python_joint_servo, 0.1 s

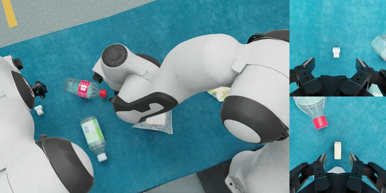R joints 21 17 13 -136 -8 151 -38, 413 36 63, -1 -2 -100, 55 -83 1, 50. L joints 8 11 2 -135 -1 146 -33, 501 345 112, 0 0 -100, -1 -100 0, 85. Camera 60 100 1191, 27 -10 -96, -39 -92 -1
right.servo_j([0.374, 0.302, 0.219, -2.370, -0.145, 2.637, -0.657])
right.gripper.move(0.050)
left.servo_j([0.148, 0.189, 0.035, -2.359, -0.011, 2.544, -0.580])
left.gripper.move(0.085)

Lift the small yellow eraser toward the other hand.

right.servo_j([0.382, 0.362, 0.204, -2.365, -0.180, 2.716, -0.632])
